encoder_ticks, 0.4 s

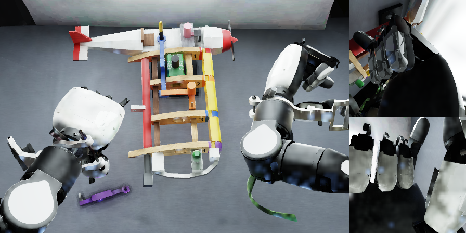R joints -31 -88 76 -91 -76 -21, 514 -231 131, 11 -62 -78, -99 -4 -11, 22, tips 38 96 69, 40 50 74, 25 72 4, 40 72 -9, 54 69 -26. L joints 33 -48 39 102 36 -40, 409 173 122, -5 -45 -89, 96 -26 8, 22, tips 31 -93 68, 31 -47 68, 17 -69 6, 31 -69 -8, 46 -70 -20. Camera 169 52 745, 44 0 -90, 0 -100 0
1694,1047,2917,1008,1182,1807,22,38,96,69,40,50,74,25,72,4,40,72,-9,54,69,-26,2419,1503,2488,3211,2453,1597,22,31,-93,68,31,-47,68,17,-69,6,31,-69,-8,46,-70,-20

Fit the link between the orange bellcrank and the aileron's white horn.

1681,929,3095,1011,1160,1816,28,38,95,69,40,50,74,25,72,4,40,72,-9,54,69,-26,2534,1410,2435,3118,2826,1441,28,31,-93,68,31,-47,68,17,-69,6,31,-69,-8,46,-70,-20
